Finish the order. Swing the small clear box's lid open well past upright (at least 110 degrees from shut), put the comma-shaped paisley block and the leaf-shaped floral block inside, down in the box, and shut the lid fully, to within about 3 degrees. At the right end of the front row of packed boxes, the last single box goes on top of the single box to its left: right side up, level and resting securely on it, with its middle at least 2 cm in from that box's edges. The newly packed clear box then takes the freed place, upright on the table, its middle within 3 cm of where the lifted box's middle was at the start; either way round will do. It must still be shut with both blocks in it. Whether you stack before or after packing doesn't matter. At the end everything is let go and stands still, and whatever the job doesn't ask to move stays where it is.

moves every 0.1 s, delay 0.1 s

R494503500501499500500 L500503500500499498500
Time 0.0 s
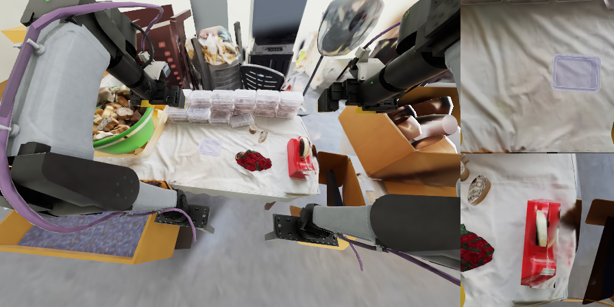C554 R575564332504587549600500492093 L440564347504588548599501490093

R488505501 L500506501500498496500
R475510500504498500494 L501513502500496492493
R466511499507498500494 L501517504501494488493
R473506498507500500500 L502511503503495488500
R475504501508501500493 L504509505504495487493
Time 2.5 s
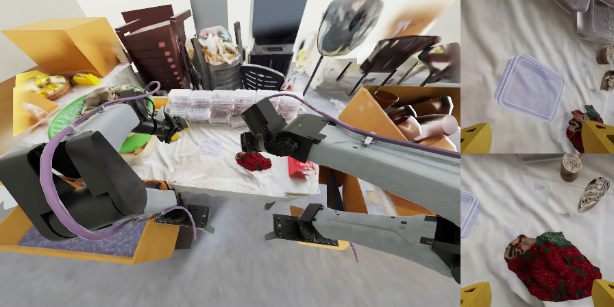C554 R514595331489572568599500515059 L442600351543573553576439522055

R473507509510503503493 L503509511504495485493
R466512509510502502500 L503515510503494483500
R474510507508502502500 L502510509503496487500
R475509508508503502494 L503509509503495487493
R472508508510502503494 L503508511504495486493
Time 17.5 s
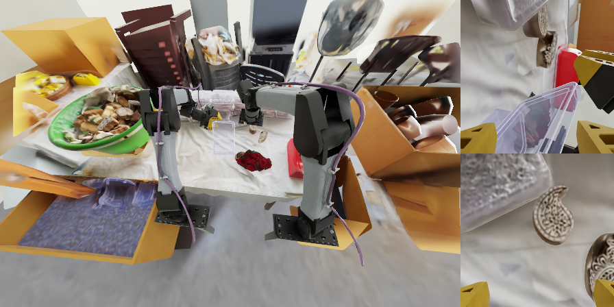C554 R519618382509588546598501480062 L478617384590543495543410498048

R510504500492501500500
R509503499494501500500
R507504500494501500500
R506505502494501500500
R506505503494501500500
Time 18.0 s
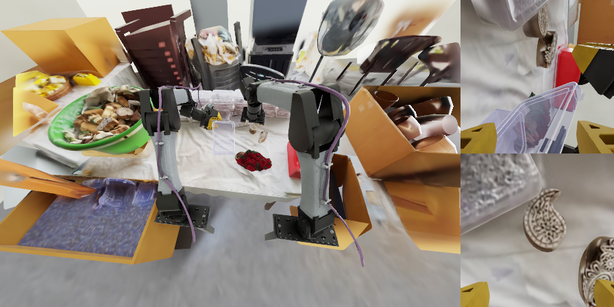C554 R521619385509591540598500479062 L478617384590543495543410498048

R507505502494501500500
R506504499495501499500
R505503496496501499500
R504503494497500499500
R504503495
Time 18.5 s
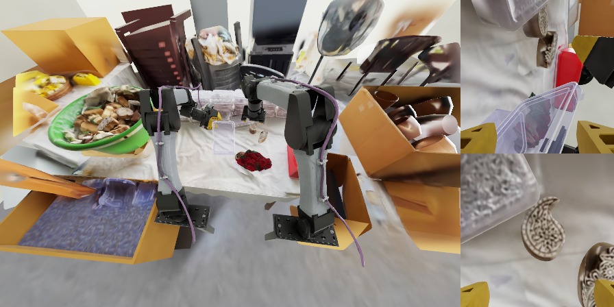C554 R522620387509593537597499478062 L478617384590543495543410498048

R503503496
R503503496
R503503496
R503502497
R503502497
R502502497
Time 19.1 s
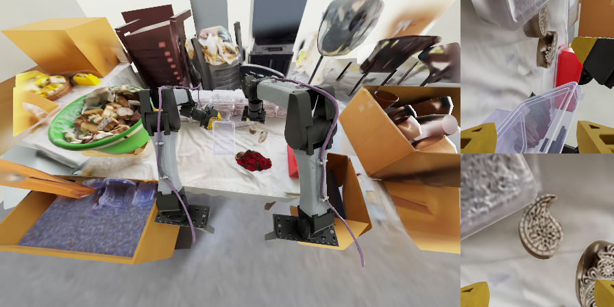C554 R523620386509593536597499478062 L478617384590543495543410498048

R501502498
hold
R499498500
R499498500
R499498500
R499498500
R499498500
R499498500
R499498500
R499498501
R499498501
R500498501
R500498501
R500498501
R499498501
R501502505501498500500
R502505510501496500500
R504514518501492500500
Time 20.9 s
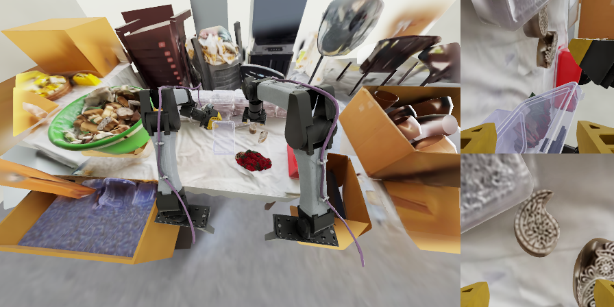C554 R523621386509593535598498479062 L478617384590543495543410498048

R506522525500490500500
R505523523500491500500
R503527519500491500500
R500525513500491500500
R498524513501492501500
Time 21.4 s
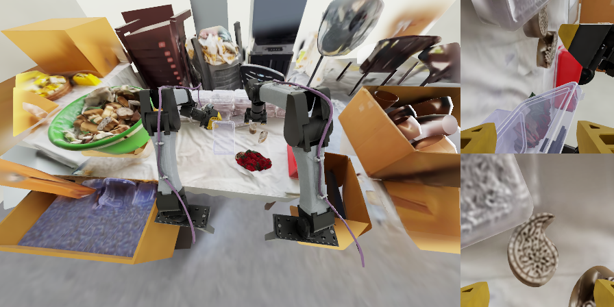C554 R526626391506593536599498488062 L478617384590543495543410498048

R500525510500494500500
R501527506498496500500
R502527503498497500500
R501526502
R501525502
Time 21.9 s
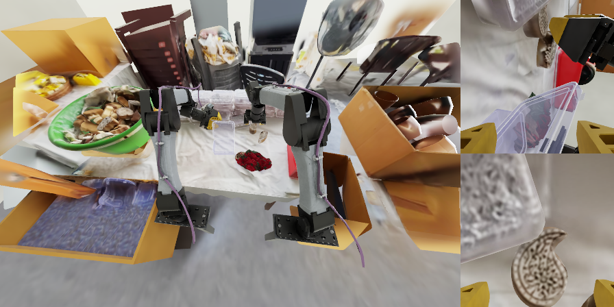C554 R525629393503593537600499494062 L478617384590543495543410498048

R501521503
R502522503
R502523501
R502522501
R503521501
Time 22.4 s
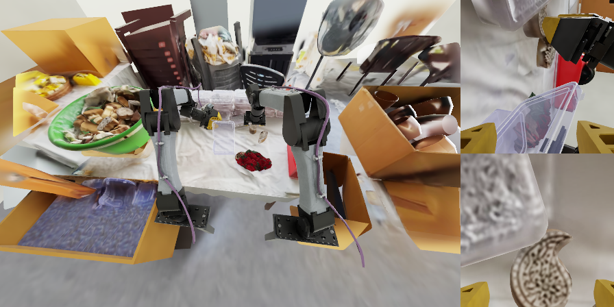C554 R525632394502592538600500495062 L478617384590543495543410498048

R502518501
R502517501
R502516500
R503517500
R503515499
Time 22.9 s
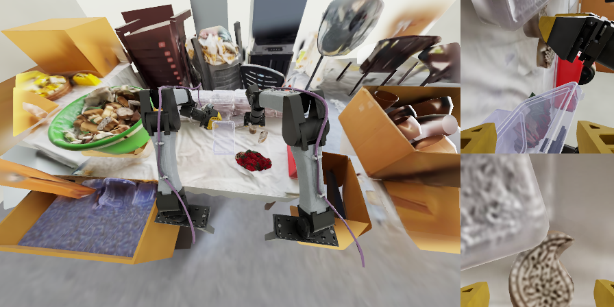C554 R525634394502593538600500495062 L478617384590543495543410498048

R502510499
R500503500
R499498501
R499497501
R499498501
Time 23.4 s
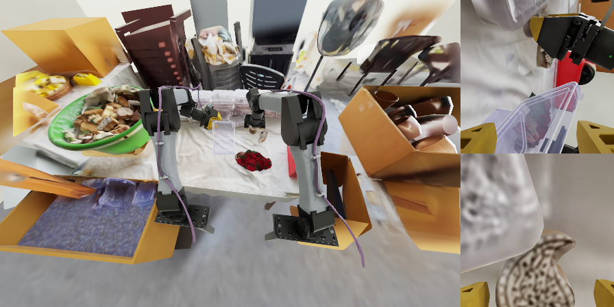C554 R526637394503593536600499495062 L478617384590543495543410498048

R499498501
R499498501
R499498500
R499498500
R499498500
R499498500
R500498501
R500498501
hold
R500498501
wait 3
R499498500500499500468
R499498500500499500468
R500499500500500500483
R500499500500500500491
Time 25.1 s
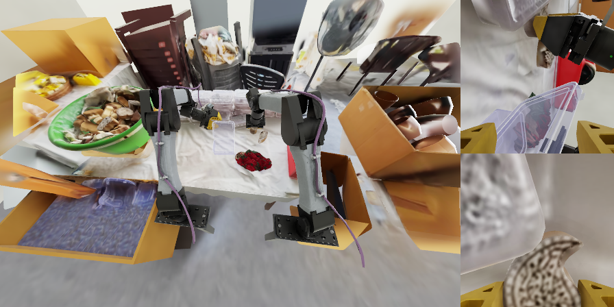C554 R526637394503593536600499495040 L478617384590543496543410498048

R500499500500500500490
R500499500500500500490
R500496500
R500494500
R496482496
R492472491500500502490
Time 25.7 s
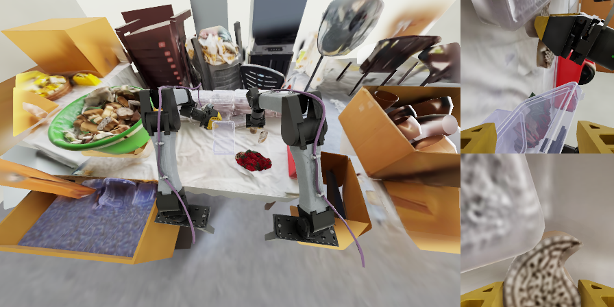C554 R526636394503593536600499495041 L478617384590543496543410498048

R485460480501501503490
R477448470502501505490
R471445465503502506490
R471453462503503507490
R475468462501504506490
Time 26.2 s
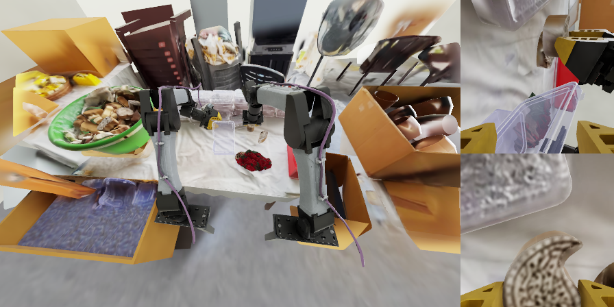C554 R518624387499593536600502496041 L478617384590543496543410498048

R477483461499504505490
R476487462499505505490
R474486463500505505490
R471484465501505506490
R470484468502505506490
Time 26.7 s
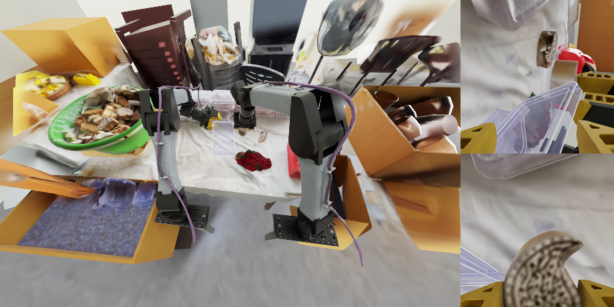C554 R507618372495594535600507495041 L478617384590543496543410498048

R470487469502506506490
R468492473502506505490
R467495477503506505490
R468496481503506505490
R481497489503506504490
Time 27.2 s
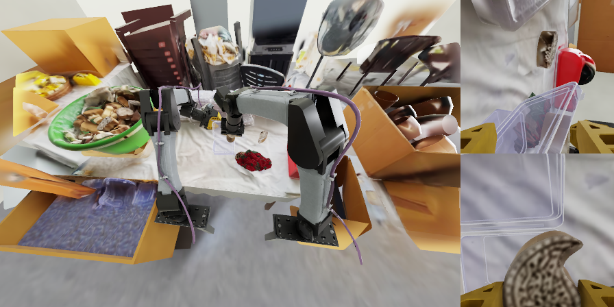C554 R491617361489593534599513495041 L478617384590543496543410498048

R484500495503507503490
R485503498503506502490
R484505500503506502490
R483507501503505501490
R484508502503504501490
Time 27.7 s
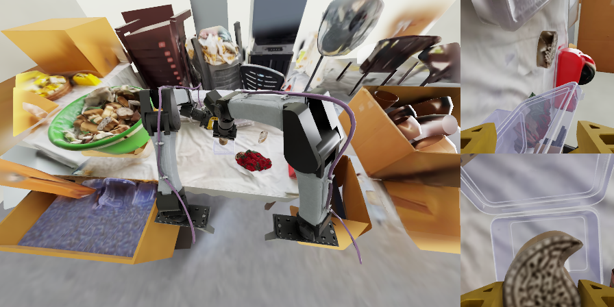C554 R483617357487593535598517492041 L478617384590543496543410498048

R488506504503504501490
R491504506503504501490
R492503507503504501490
R492504507503503500490
R492506505503503500490
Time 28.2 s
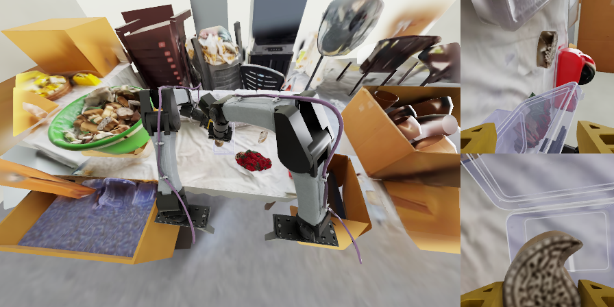C554 R478618356485592536598519490041 L478617384590543496543410498048

R491506505502503500490
R494505505502503500490
R497503505502503500490
R500503504502503499490
R500502504502502499490
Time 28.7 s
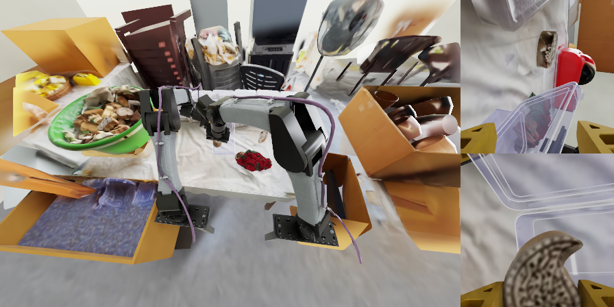C554 R476620357485592536597520490041 L478617384590543496543410498048

R500502504502502499490
R500503504502502499490
R500503504502502499490
R500502503
hold
hold
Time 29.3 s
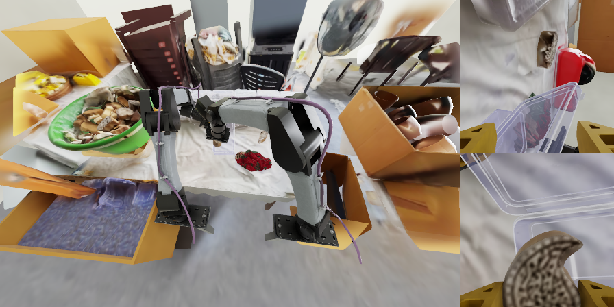C554 R476620358486592537597519488041 L478617384590543496543410498048

hold
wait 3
R501502501
R503503503
R503508505
R503513506
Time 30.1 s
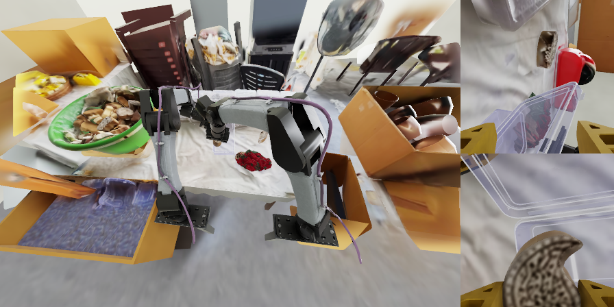C554 R476620358486591539597520488041 L478617384590543496543410498048

R503521504
R504526503
R506523501
R506522501
R505519501
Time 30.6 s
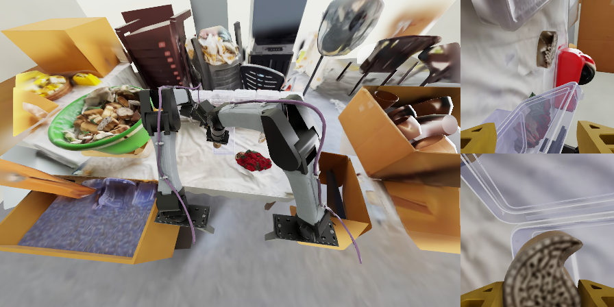C554 R475626359486591539597520488041 L478617384590543496543410498048

R505518500
R505516500
R506516499
R506516499
R506517498
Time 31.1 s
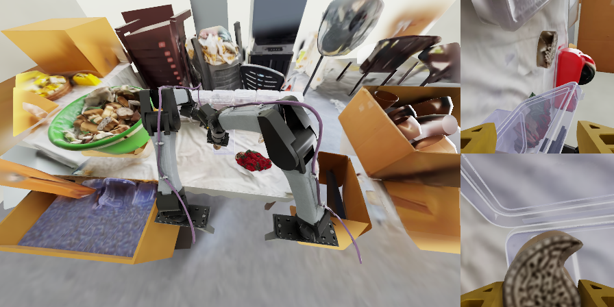C554 R475629360485591540597521488041 L478617384590543496543410498048

R506515499
R506515499
R507514498
R507512498
R507511498
